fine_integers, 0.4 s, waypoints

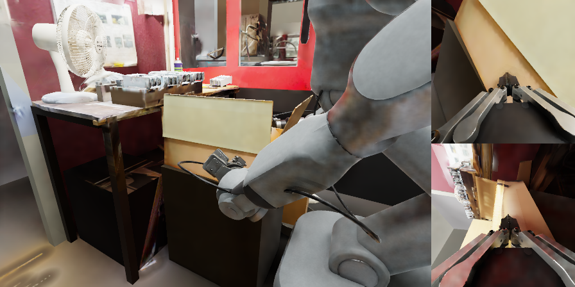R 357 -228 582, 89 44 -12, -2 -22 -97, 0. L 277 112 557, 49 -83 -26, -47 -51 72, 0. Camera -39 734 885, 48 -81 -34, -86 -51 0
35686,-22752,58248,-16037,7880,-9591,0,27664,11206,55707,19215,-1889,8697,0

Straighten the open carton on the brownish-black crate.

36339,-21123,58128,-16214,7585,-9262,0,26920,11040,55746,19078,-1853,8557,0
